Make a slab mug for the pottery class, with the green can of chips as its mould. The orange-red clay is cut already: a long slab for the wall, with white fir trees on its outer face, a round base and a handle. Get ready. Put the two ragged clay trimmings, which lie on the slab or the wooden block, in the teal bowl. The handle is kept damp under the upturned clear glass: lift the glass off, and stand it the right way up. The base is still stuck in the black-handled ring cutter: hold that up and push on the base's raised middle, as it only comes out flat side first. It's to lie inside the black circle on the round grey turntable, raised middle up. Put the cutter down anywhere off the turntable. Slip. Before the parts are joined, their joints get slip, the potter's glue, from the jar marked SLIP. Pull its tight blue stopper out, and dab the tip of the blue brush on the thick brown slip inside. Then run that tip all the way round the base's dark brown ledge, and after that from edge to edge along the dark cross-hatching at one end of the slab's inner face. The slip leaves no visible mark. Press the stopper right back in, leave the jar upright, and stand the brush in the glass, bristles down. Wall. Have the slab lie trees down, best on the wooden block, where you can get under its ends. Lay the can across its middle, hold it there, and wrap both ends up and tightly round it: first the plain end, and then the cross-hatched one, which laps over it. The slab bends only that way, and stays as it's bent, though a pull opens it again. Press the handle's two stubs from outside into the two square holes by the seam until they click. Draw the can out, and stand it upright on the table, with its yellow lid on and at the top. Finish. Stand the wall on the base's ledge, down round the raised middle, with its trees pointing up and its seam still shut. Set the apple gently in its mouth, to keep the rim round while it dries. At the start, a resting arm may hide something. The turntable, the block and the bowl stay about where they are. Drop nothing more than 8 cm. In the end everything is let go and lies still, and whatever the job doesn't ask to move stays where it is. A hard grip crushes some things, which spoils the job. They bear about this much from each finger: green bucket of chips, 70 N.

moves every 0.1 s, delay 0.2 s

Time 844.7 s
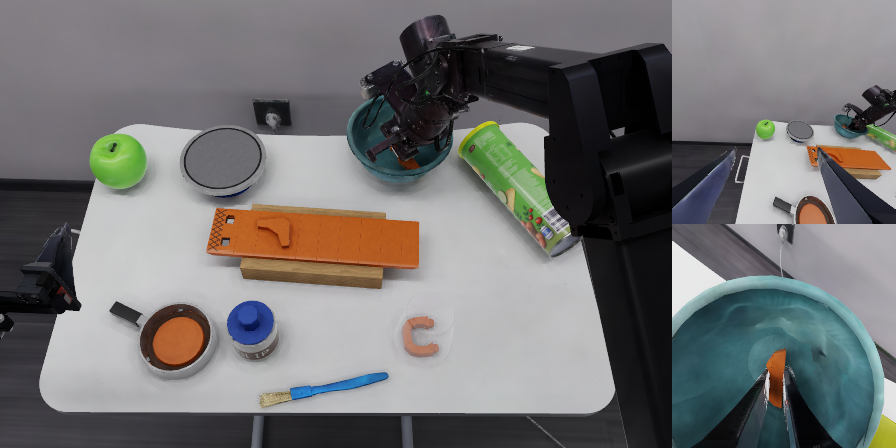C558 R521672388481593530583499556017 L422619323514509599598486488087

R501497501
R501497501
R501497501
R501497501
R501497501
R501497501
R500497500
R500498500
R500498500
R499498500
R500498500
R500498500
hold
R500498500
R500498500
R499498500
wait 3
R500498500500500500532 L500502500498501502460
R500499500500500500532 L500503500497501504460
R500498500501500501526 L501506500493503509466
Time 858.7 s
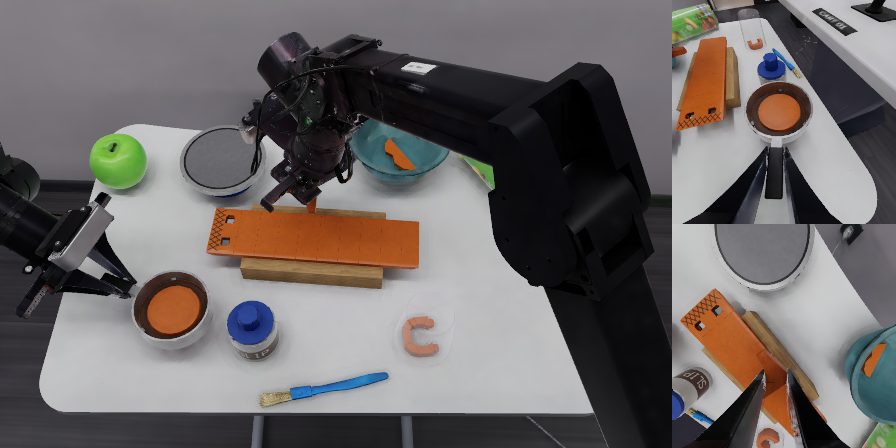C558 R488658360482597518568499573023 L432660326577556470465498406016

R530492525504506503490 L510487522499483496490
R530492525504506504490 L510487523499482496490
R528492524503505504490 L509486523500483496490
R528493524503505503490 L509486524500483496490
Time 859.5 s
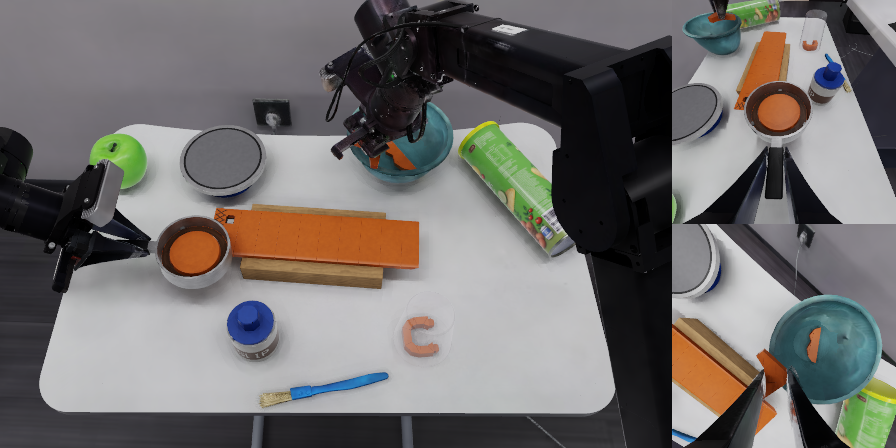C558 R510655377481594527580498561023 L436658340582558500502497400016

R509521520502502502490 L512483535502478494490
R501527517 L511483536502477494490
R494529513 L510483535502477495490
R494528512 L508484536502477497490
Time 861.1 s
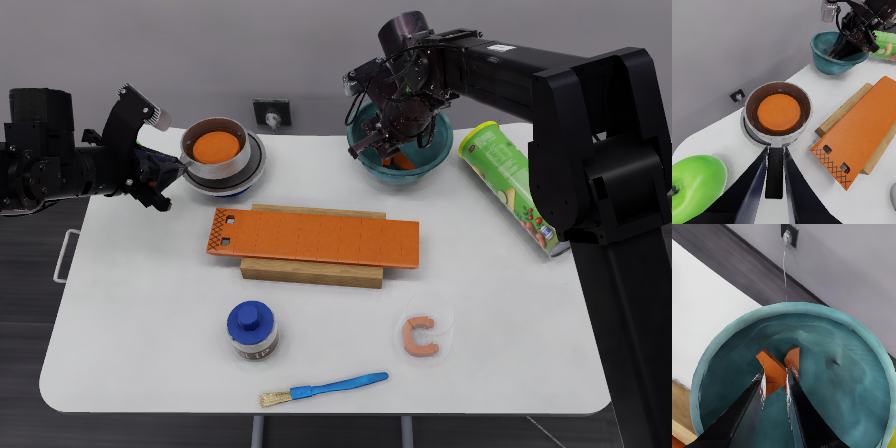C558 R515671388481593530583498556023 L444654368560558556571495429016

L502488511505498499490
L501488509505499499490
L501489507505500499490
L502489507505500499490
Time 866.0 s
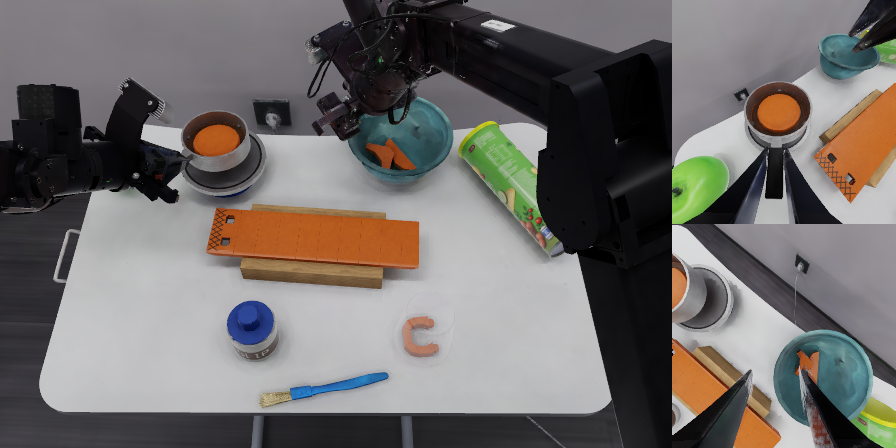C558 R500651383474590536580500559051 L445653371557558559574496433016

R470488499506501503500 L502489506505501499490
R462486498507500504500 L502488506505501499490
R471489499505500504500 L501489506504501499490
R473491500505501503460 L501489506504501499490
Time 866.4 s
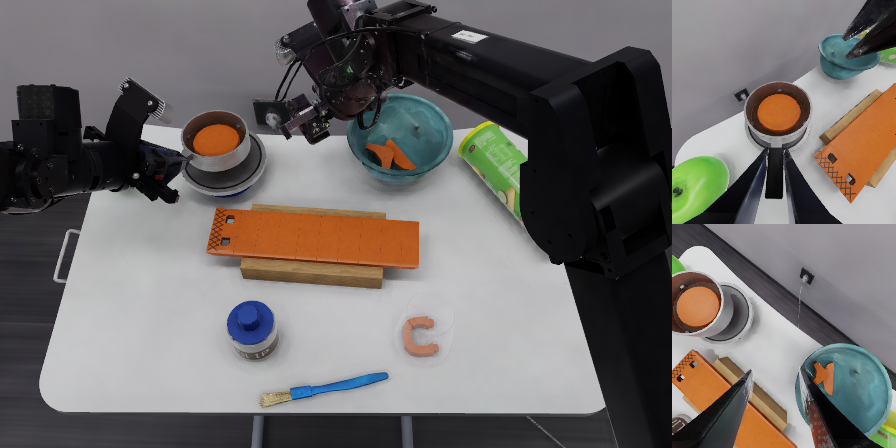C558 R490649382470587540580500560051 L445653371557558559574496433016

R471493500505501503460 L501489506504501499490
R463491499506501504461 L502489506504501499490
R471493498504500503481 L502489506504501499490
R476494500504501503500 L502491504504501499490
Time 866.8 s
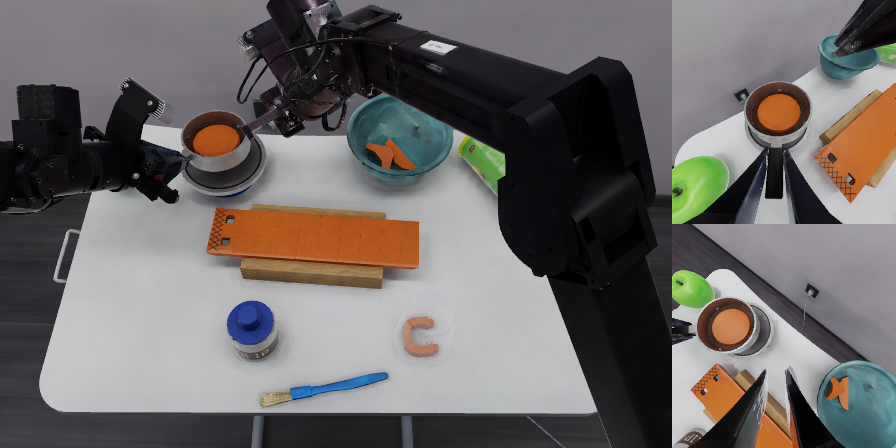C558 R478645381466583545579500561011 L445653371557558559574496433016

R479494501504502502500 L501491504504501499490
R479494501505502502500 L501491504504501499490
R478494498504500502500 L502492503503501499490
R483495500503500502500 L502491503503501499490
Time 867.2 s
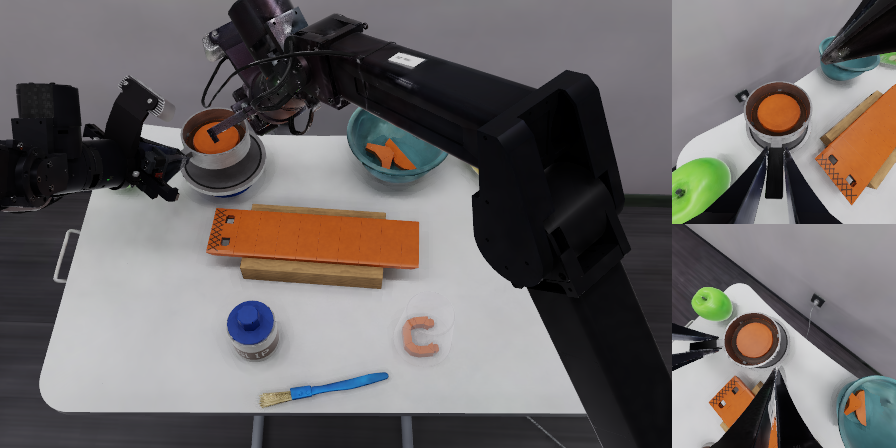C558 R469643379463579548579500561000 L445653371557557559574496433016

R489496503503501502500 L502491503503501499490
R492497503502502501500 L501492503503501499490
R491497502 L501492503503501499490
R491497500502501501500 L502492503503501499490
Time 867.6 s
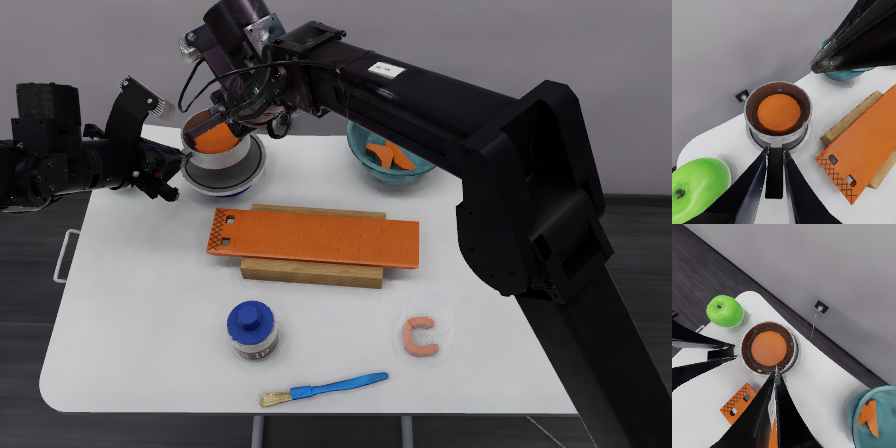C558 R463642379460577550578500562000 L445653371557557559574496433016

R492499499 L502492503503501499490
R492498500 L502492503503501499490
R494498501502501501500 L501491503503501499490
R497499501 L501492503503501499490
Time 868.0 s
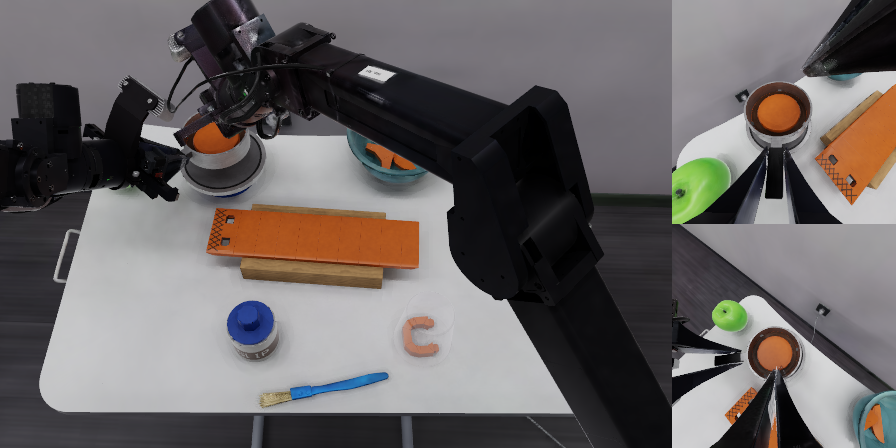C558 R460641378459576551578500562000 L445653371557557559574496433016

R499499501 L502492503503501499490
R499497502 L502492503503501499490
R499498502 L502492503503501499490
R499497502 L501492503503501499490
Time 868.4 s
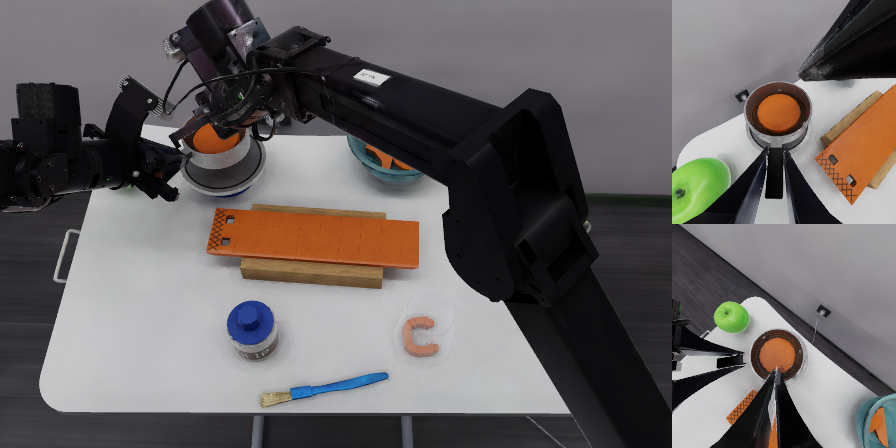C558 R459642378459575551578500563000 L445653371557557559574496433016

R499497502 L501492503503501499490
R499497502 L502493503
R499497502 L501494502
R499497502 L501494502
R500498501 L501494502
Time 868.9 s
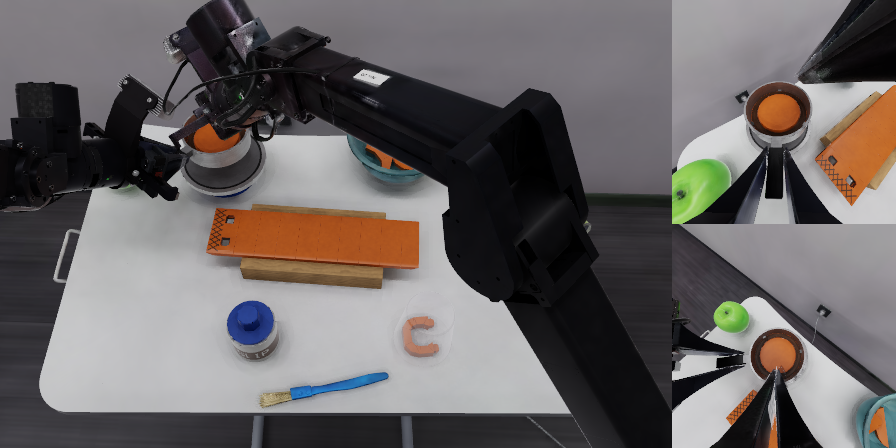C558 R458642378459575551578500562000 L445652371557557559574497433016

L501494502
L501494502
L501496502
L501498501
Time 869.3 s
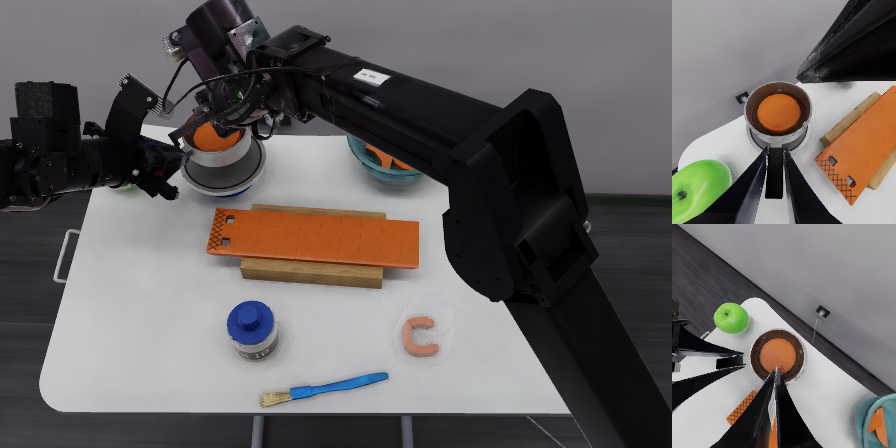C558 R458641378459575552578500562000 L445652372557556560574497432016

hold
hold
hold
R498503502500498500500 L499506501501500499490
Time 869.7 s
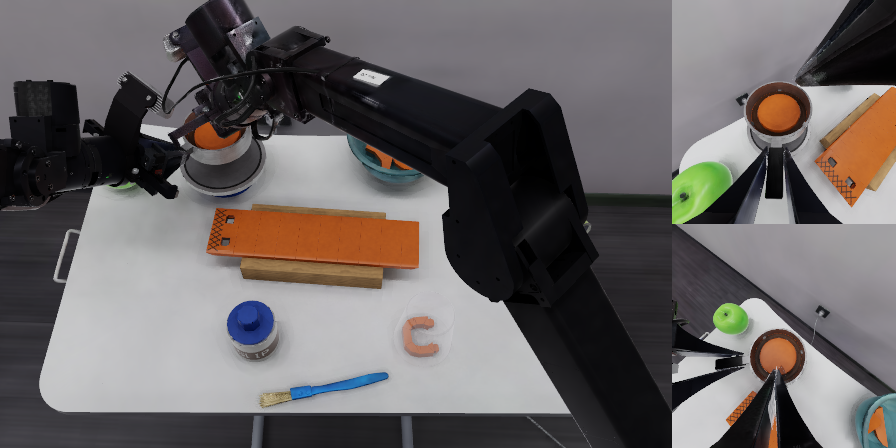C558 R458641378459575552579500562000 L445651372558555560573497432016

R496507504500495501500 L499513501
R491517508499489502500 L499520500502500499490
R489526511498484502500 L498523499
R489531511498482502500 L499514500
R490531508498482502500 L500506500
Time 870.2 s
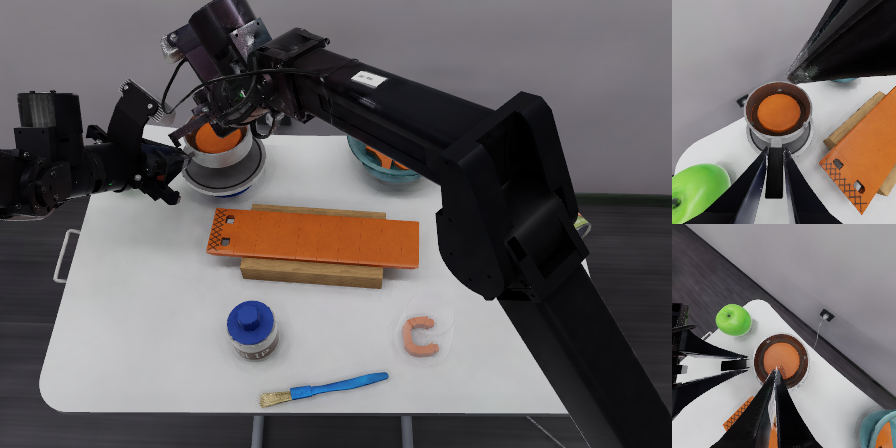C558 R456644381454574549574502567000 L445655372558553561573498432016

R492528504498487501500 L500503499
R495525501498491500500 L500504498
R497515499499495500500 L500505498
R499512498499497500500 L500505498
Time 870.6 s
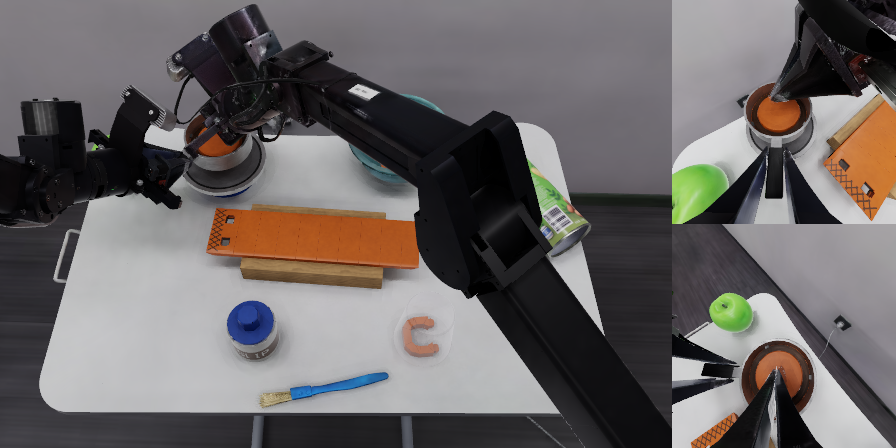C558 R454655384445574539562504579000 L445656373558552562573499432016

R500512499 L500505498
R500514499 L500505498
R500515499 L500505498
R500513499 L500503498
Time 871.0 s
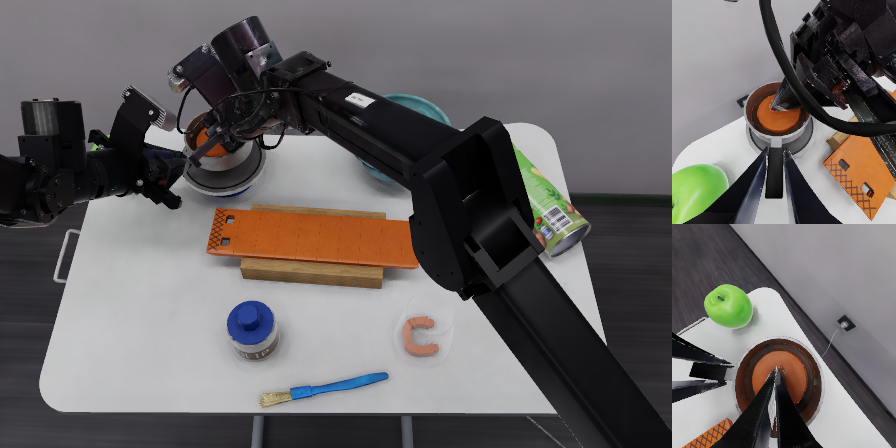C558 R453659384445574538560504580000 L445657373558552562573499432016

R500512499 L500502499
R501511499
R501513499
R502515499
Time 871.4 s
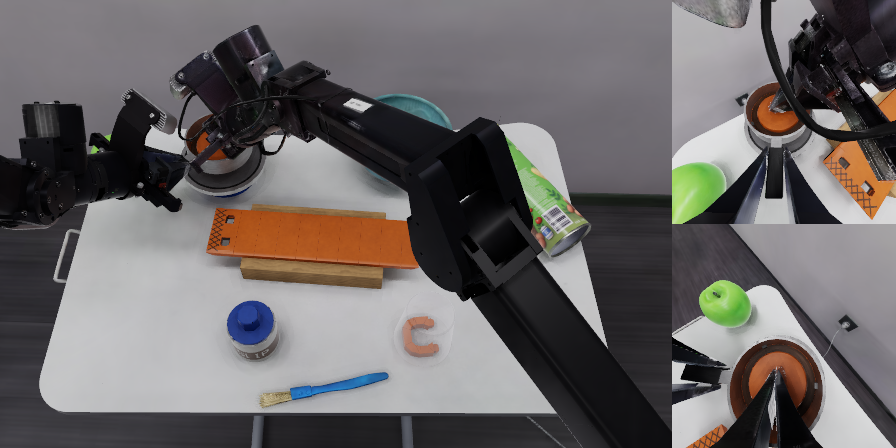C558 R453661384444573538560504580000 L445658372558553562573498432016

R503515498
R503512498
R503509499
R503508498
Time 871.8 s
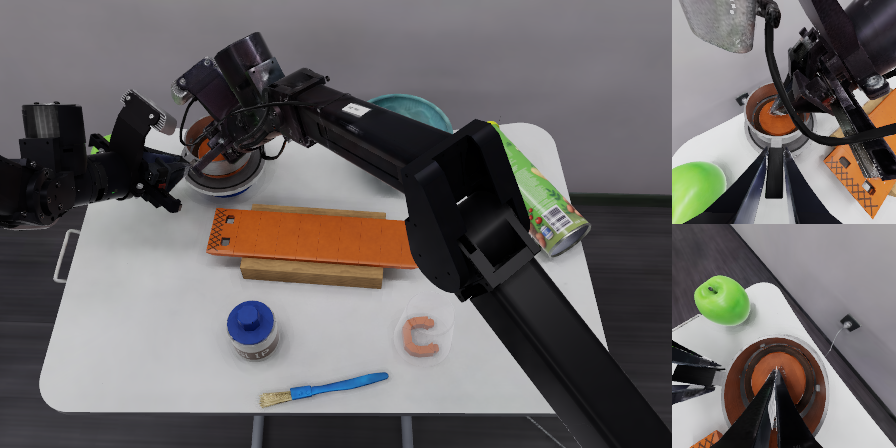C558 R452664384443573538559504580000 L445658372558553561573498432016

R503508498
R503508498
R503508498
R503508498
R504508498
R503508498
R503508498
R503508498
R503508498
R503508498
R503508498
R503508498
R503507498
R503506498
R503505499
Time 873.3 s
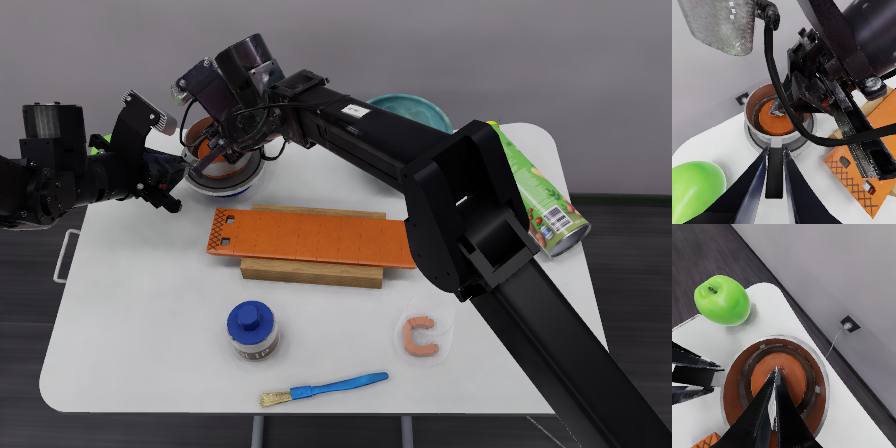C558 R452664384443573538559504581000 L445658372558554561573498432016

R503504499
R502504499
R502504498
R502504499
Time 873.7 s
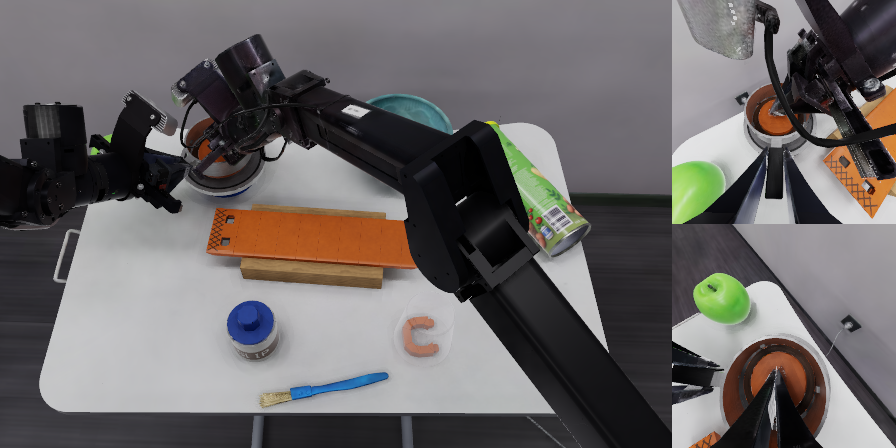C558 R452665384443573537559504581000 L445658372558554561573498432016

R502504499
R502503499
R502503499
R502503499
R502496499
R502488499
R504474497
R505461495
R503461496 L497502500
R506460493503500503500 L496506497498498501490
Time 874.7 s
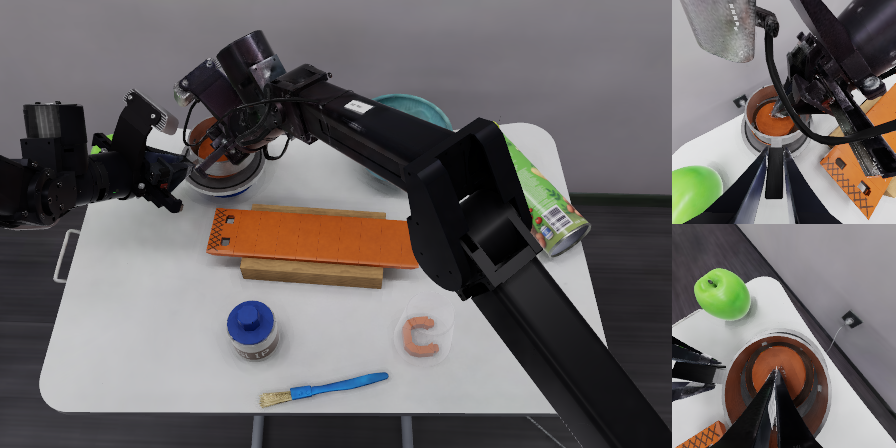C558 R455663383445576535559505581000 L446657372560551561572498431016

R511460488504500503500 L497508496497498501490
R510458489505500504500 L498508496497499501490
R511456489506499504500 L499503495497499502490
R515461485504498503500 L498498495497499502490
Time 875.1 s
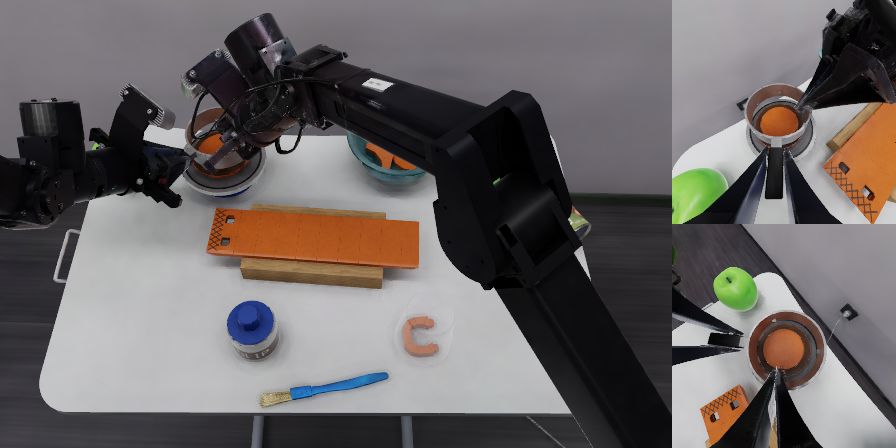C558 R460654377447578534559506580000 L445656373560550563573499431016

R516466484503498502500 L498496495496499502490
R517473482503497500540 L497495489496500502490
R519479477502495498540 L495492484496500502490
R519483478502494496540 L495491482496501502490
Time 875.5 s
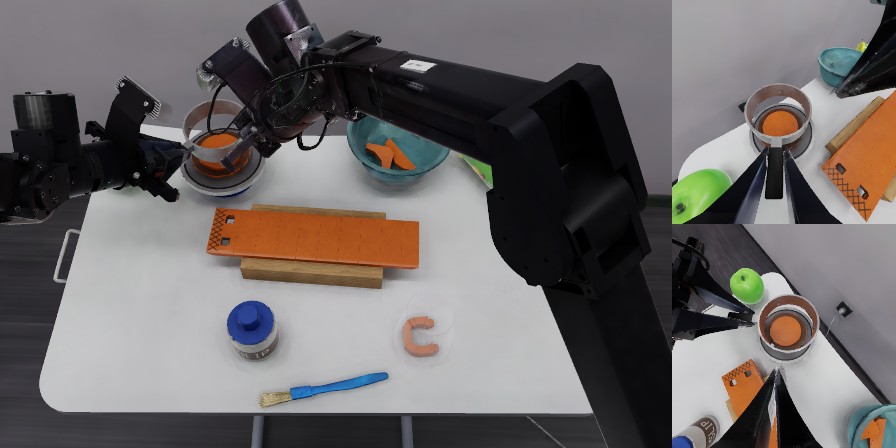C558 R468646371448579533559505581005 L445652373560549563573500432016

R520486478501493495540 L494498474495502502490
R521490477500493494540 L493505464495504501490
R522493475500493493530 L492508460495504501490
R523494475500493492514 L491509459495505501490
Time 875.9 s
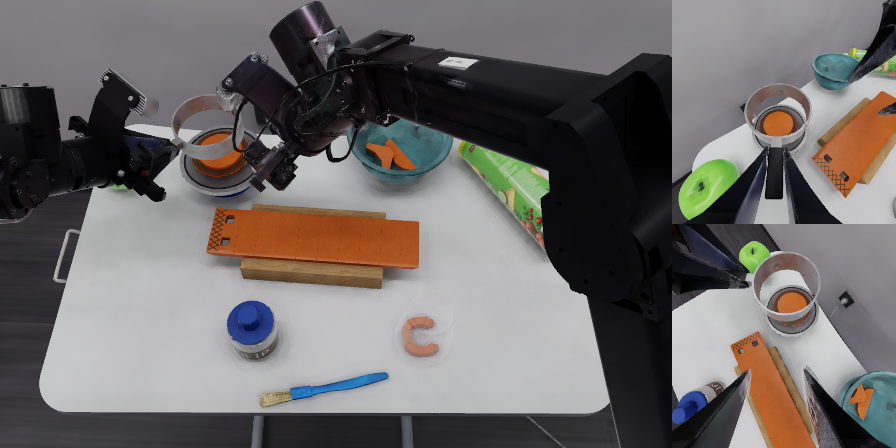C558 R478644361453584528554503584065 L443646368560550563572500431016

R523493476500493492500 L492510458496505502490
R523494477499493492500 L492513457496505502490
R524495476499493492500 L492514457496505501490
R524496475499492492500 L492514456496505501490
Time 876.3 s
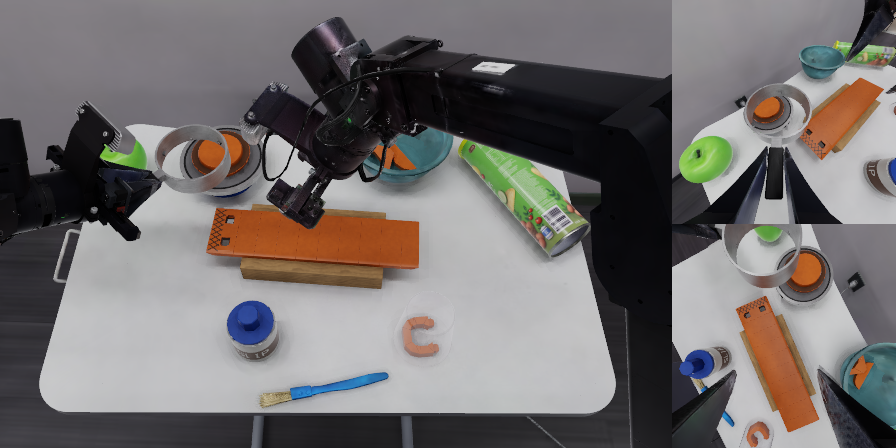C558 R488645351462590520547500588087 L440646354562550560569500428016

R524496475499492492500 L493514456495505501490
R523496476500493492500 L493515456495506501490
R524497475499493491500 L493517456495506501490
R523497476499493492500 L494518455495506500490
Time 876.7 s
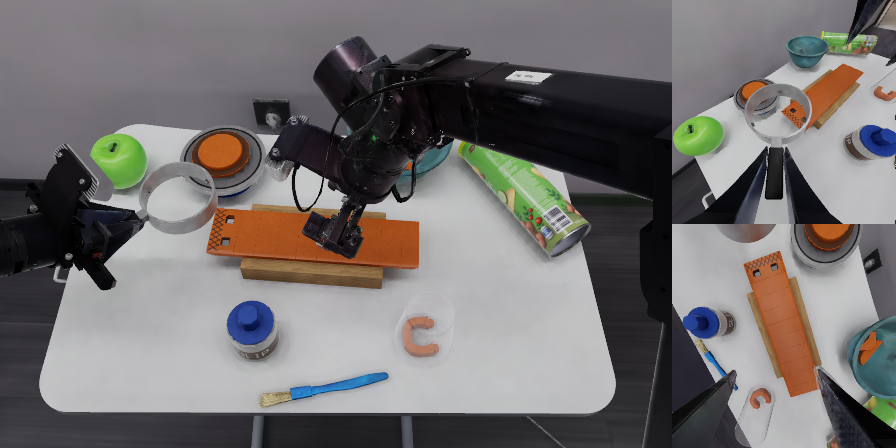C558 R499646340472595513539499592087 L436648341564551557566501425016

R523498475499492492500 L495518455495506500490
R524498475499492492500 L495518455495506500490
R523498475499492492500 L496517455495506499490
R523499475499492491500 L498519458495506499490
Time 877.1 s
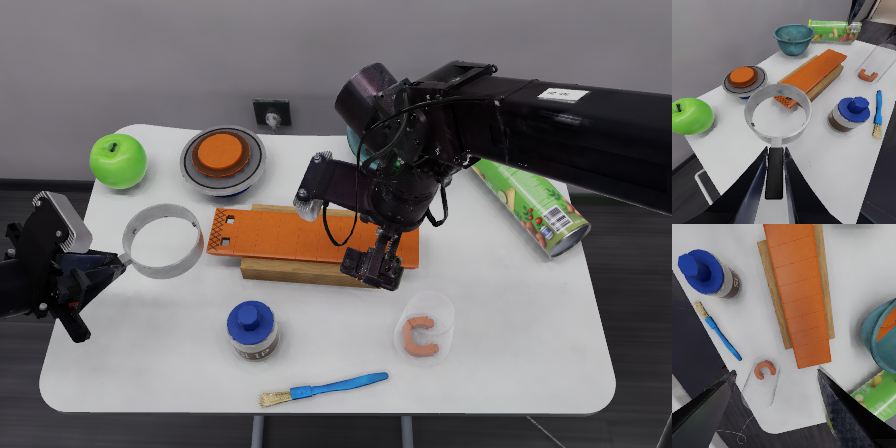C558 R510647330484598507532499595087 L432651328566553554562502422016

R522499477499493492500 L500519462495506498490
R520499480499494493500 L501517467496505498490
R510497490500496497500 L504511476496504497490
R505497493501497498500 L507514483496503496490
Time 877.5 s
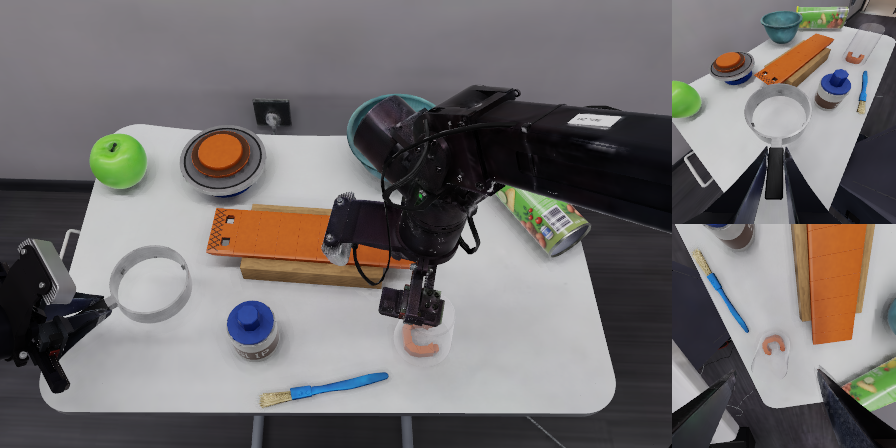C558 R520648320495600502524500597087 L429657317567554551559502419016

R504497494501497498500 L507517486495503496490
R505497493501497498500 L506517486495502497490
R502497497 L506514489497501497490
R498496501 L506513490496501497490
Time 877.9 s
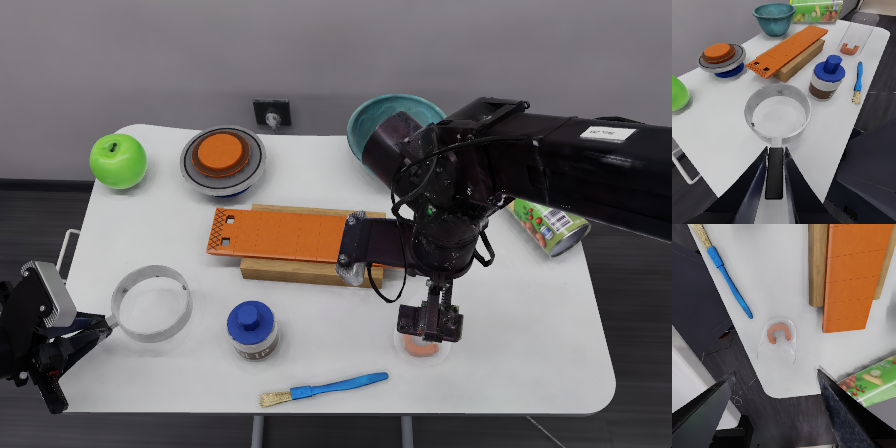C558 R524649317500600500521500598087 L428661313568554549557502418016

R496496502 L506512490496501497490
R496496502 L507511490496501496490
R496496502 L507510490496501496490
R496496503 L507509490496501496490
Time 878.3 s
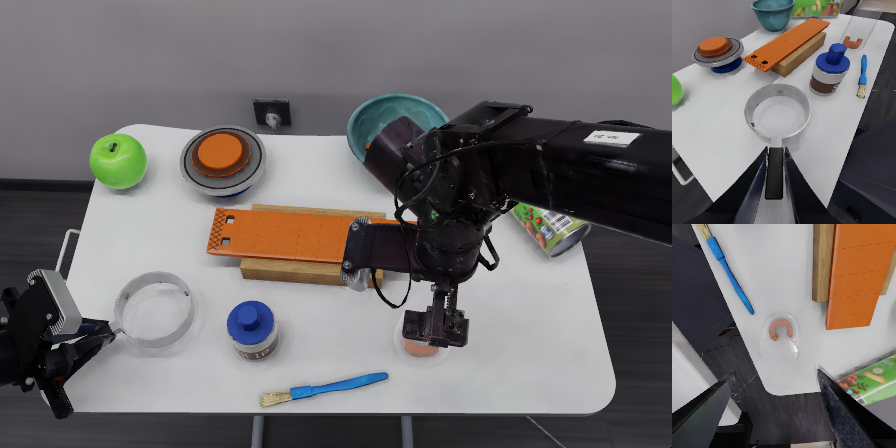C558 R525649316502600500520500598087 L428665313568555549557503418016

R496496503 L507509490496501496490
R497497503 L507507489495501496490
R497497502 L507504489495501497490
R497497503 L507502489495501496490
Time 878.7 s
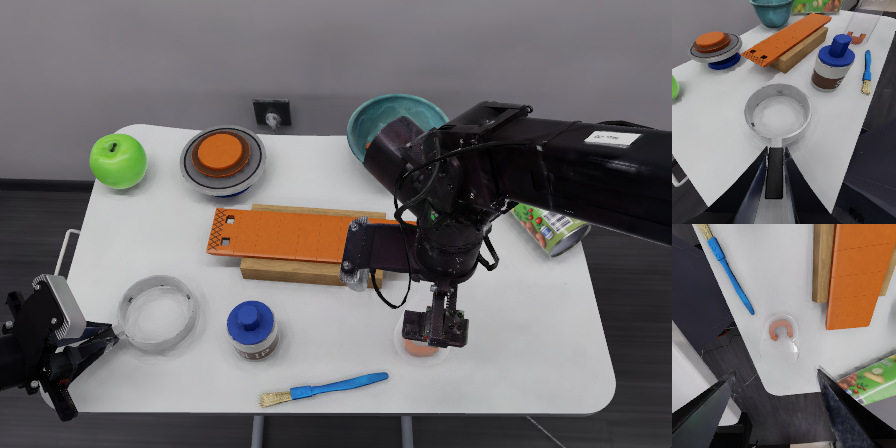C558 R525649316501600500519500598087 L428668314568554549557503418016

R497497503 L507503488495501496490
R497497503 L508503488495501496490
R497497503 L509503488495501496490
R497497503 L508502488495501496490
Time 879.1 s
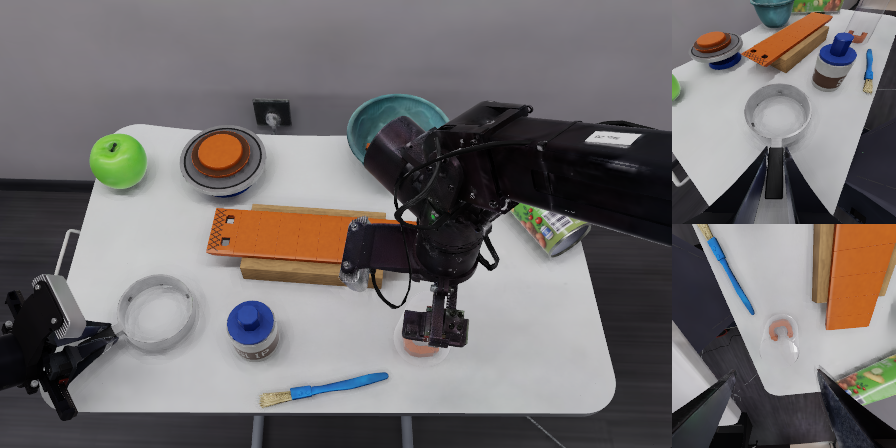C558 R525649316501600500519500598087 L428668314568554549557503418016

R498498502 L508502488495501496490
R498498501 L508503488494501496490
L508503488494501496490
L508503488494501496490
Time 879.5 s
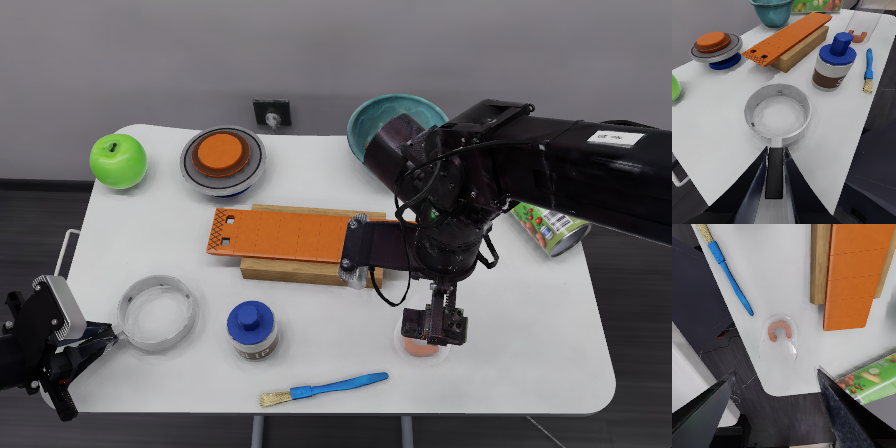C558 R524648316500600501519499598087 L428668314568554549557504418016

L508503488494501496490
L508503488494501496490
L508503488494500496490
L508503487494500496490
L506502490496500497490
L505502492497501497490
L505501493497501497490
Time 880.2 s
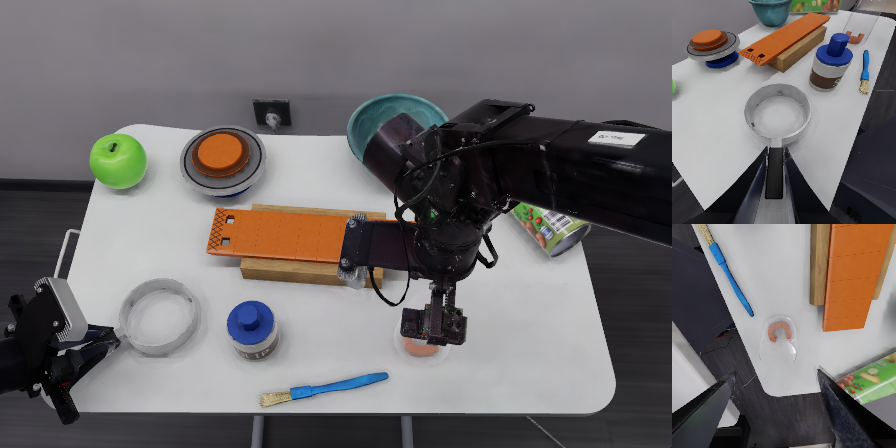C558 R524648316500600501519499598087 L429668313569554548557502418016

L505501493497501497490
L505501493496501497490
L505501493497500497490
L505501492497500497490
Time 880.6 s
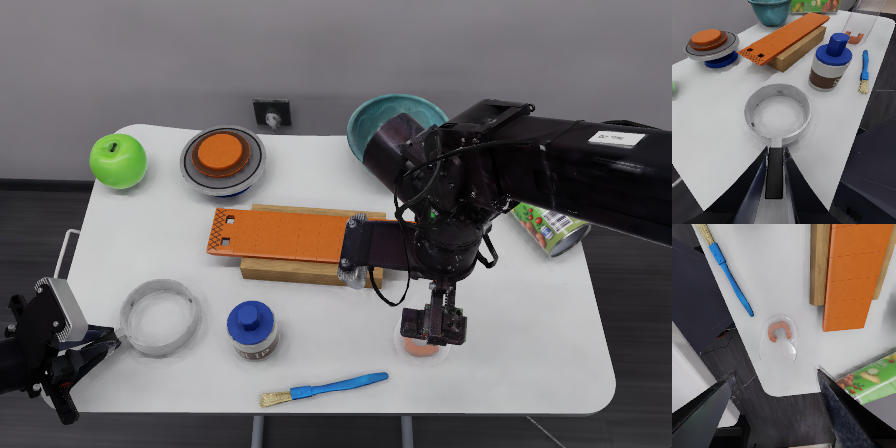C558 R524648316500600501519499598087 L429668313569554548556501417016

L505501493497501498490
L504501493497501498490
L504501493497500497490
L505502492497500497490
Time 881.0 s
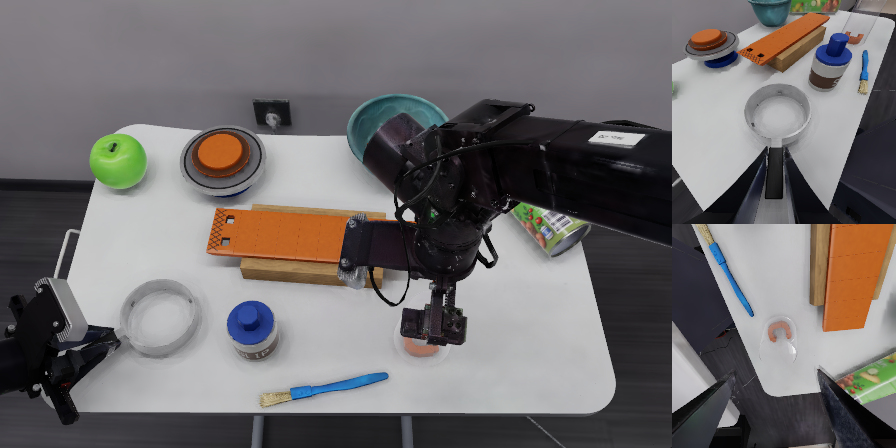C558 R524648316500600501519499598087 L429668313569554548556501417016

L505501493497501497490
L505501493497501497490
L505501493497501497490
L506501492496500497490
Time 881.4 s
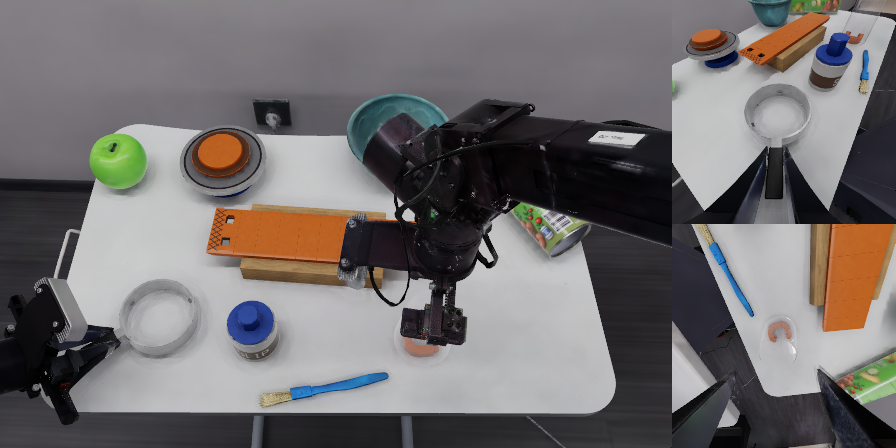C558 R524648316500600501519499598087 L428668313569554548556502418016

L506501492496500497490
L505501492497500497490
L504502493497501498490
L505503493497501498490
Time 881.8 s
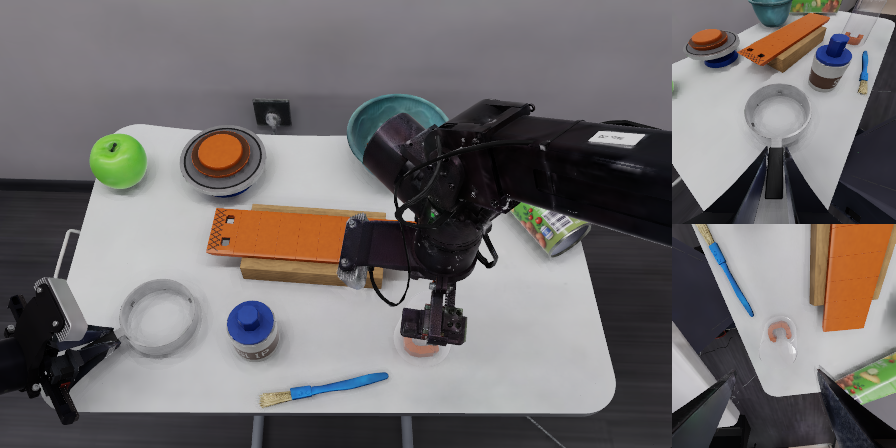C558 R524648316500600501519499598087 L429668312569554548557501418016

L505505493497501498490
L505508493497500498490
L504509493497500498490
L504509494497500498490
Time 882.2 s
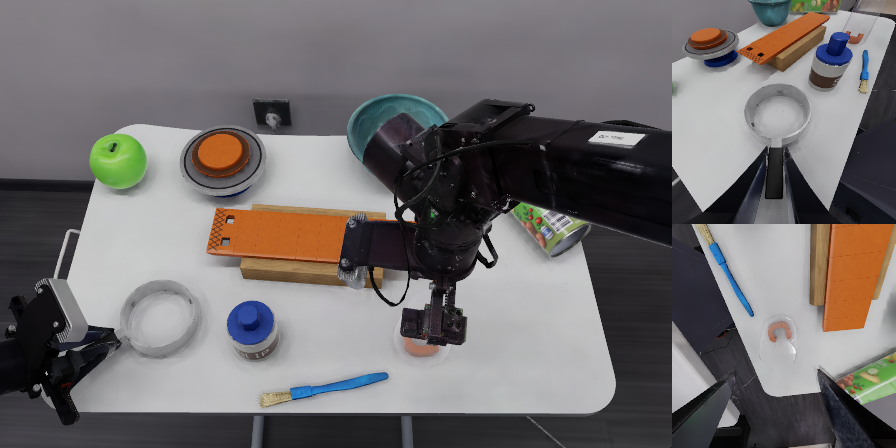C558 R524648316500600501519499598087 L429669312569554548557501418016

L504508494497501498490
L503509493497501498490
L502511492496500499490
L502512492496500500490
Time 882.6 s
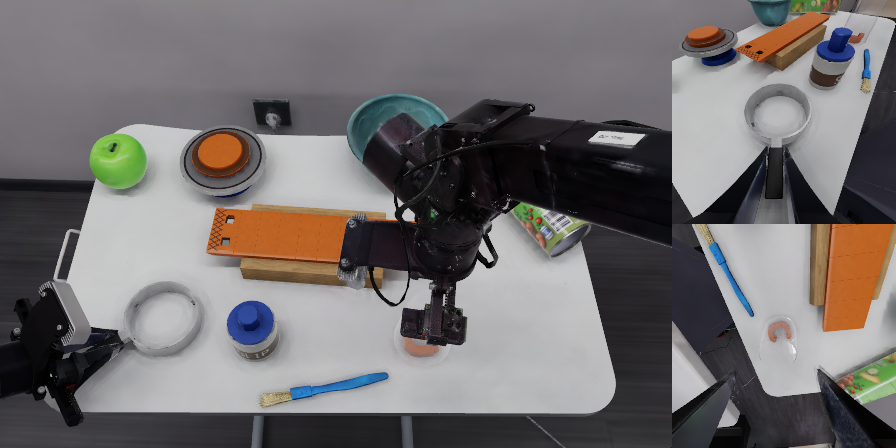C558 R524648316500600501519499598087 L429671313570553548556501417016

L501513492496500502490
L500500500500500500490
L500500500500500500490
L501501498
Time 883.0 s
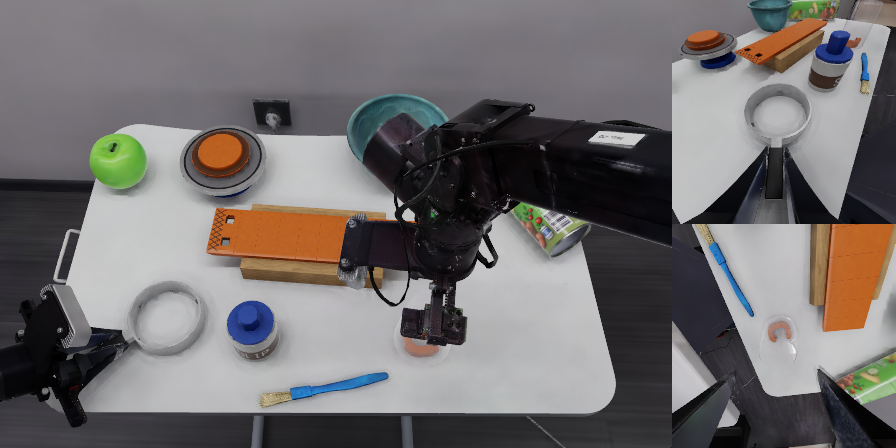C558 R524648316500600501519499598087 L430672313572549549556501417016

L504503493497500498490
L504503492496500498490
L504503492496500498490
R501511500 L504503492496500498520
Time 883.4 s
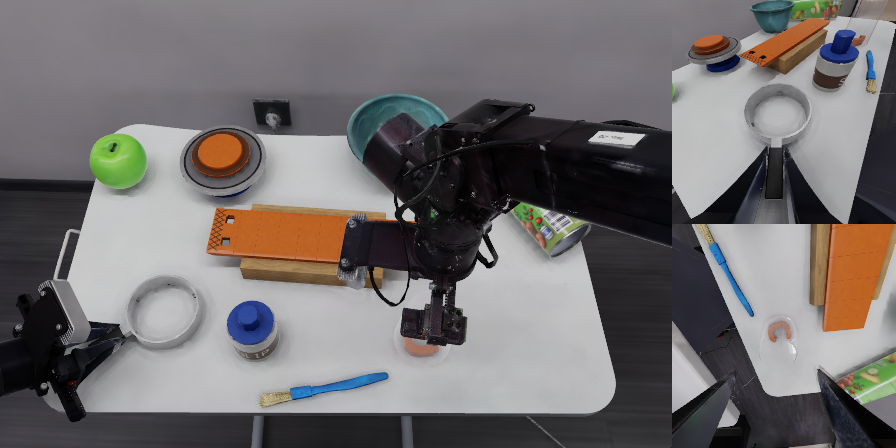C558 R524648316500600501519499598087 L429671315571549550556504417016

R502522499 L504502492496500498520
R502533499 L504502493496500498517
R502539500 L504503492496500498500
R501526501 L504503492496500498500
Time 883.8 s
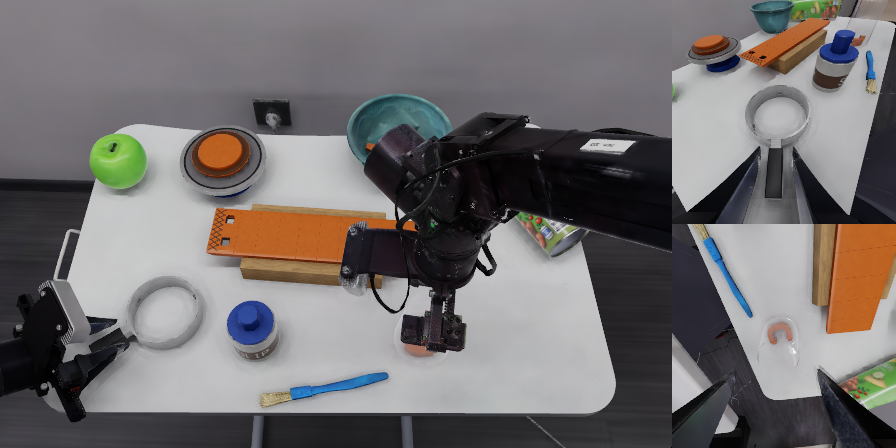C558 R525652316500600501519499598087 L429671315571549550556504417033

R500517502 L504503492496500498500
R499515502 L504503493496500498500
R501513501500500500460 L504503492496500498500
R501507500500500500460 L504503492496500498500
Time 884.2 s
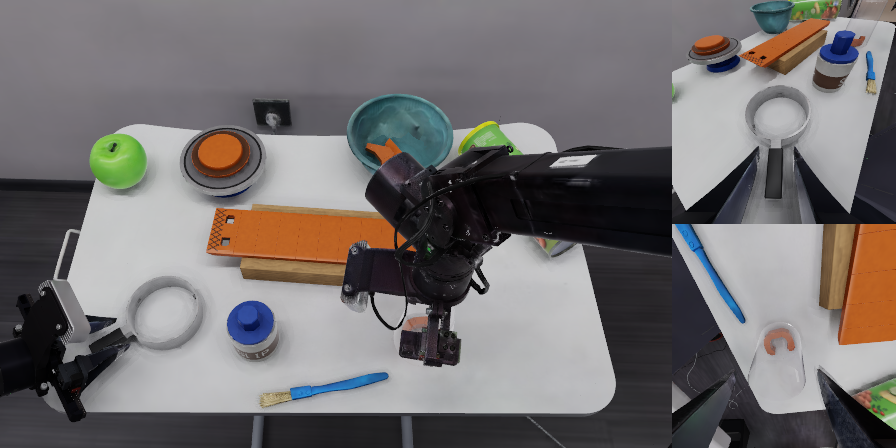C558 R525661316500600502519498598087 L429671315571549550556504417035

R500503501500500500471 L504503492496501499500
R501503499499500500486 L504503492496501499500
R501503499499500500486 L504503492496500498500
R501503500499500500486 L504504491496500498500
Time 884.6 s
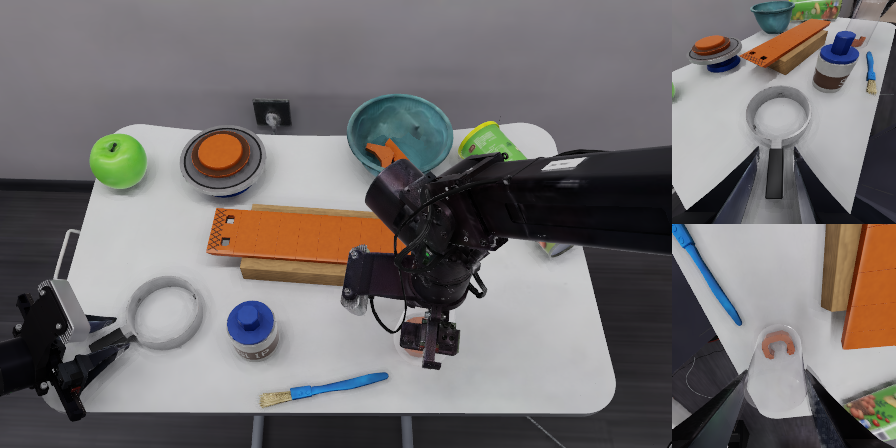C558 R525663316500600502519498598060 L429671315571549550556504417035

R502503500 L500493490496500499500
R501503500 L497484488496500499500
R501503499 L497482486496501498500
R501503499 L503492485494501497500
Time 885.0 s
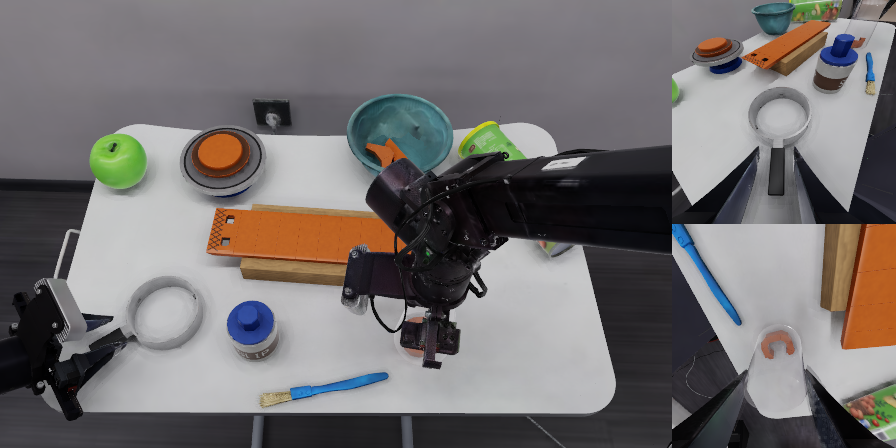C558 R525663316500600502519498598060 L428669315571549551556505417035

R501503499 L504493487495501497500
R501503499 L502493489496501498500
R501503499 L501492489496501498500
R501502499 L502494489495501497500
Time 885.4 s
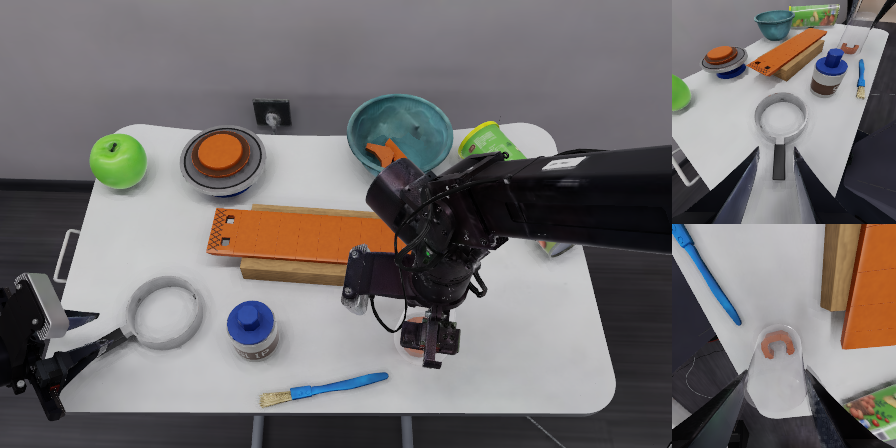C558 R525663316500600502519498598060 L426663313571549551556505417035

R501502499 L503495489495500497500
R501502499 L503495490496500497500
R501502499 L503495490496501498500
R500502499 L503495491496501498500
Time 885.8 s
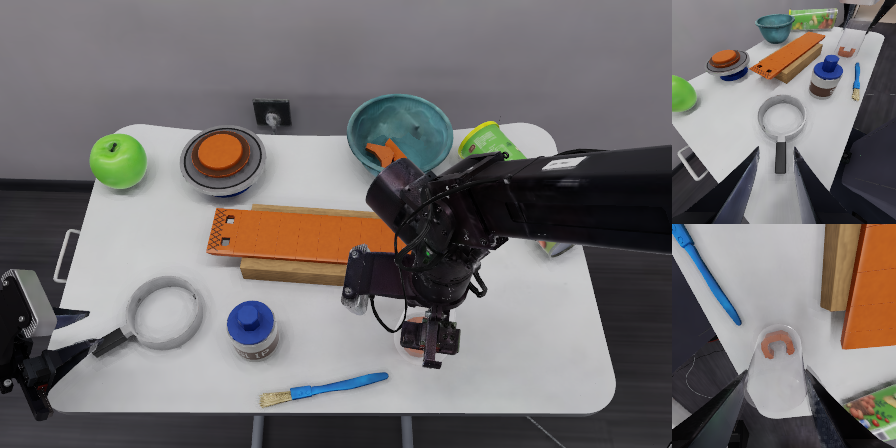C558 R525663316500600502519498598060 L425660312571549550556504417035

R500502499 L504498491496501498500
R501502499 L504501492496500497500
R501502499 L504502493496500497500
R501502499 L504502493496500498500
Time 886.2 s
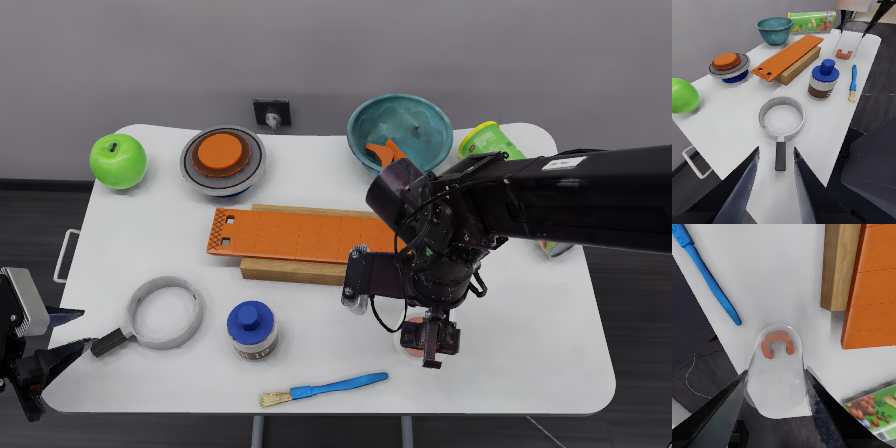C558 R525663316500600502519498598060 L424658312571549550556504417035

R501502499 L505502493496500498500
R500502499 L505502493496500498500
R500502499 L505503493496500498500
R501502499 L504503493496500498500
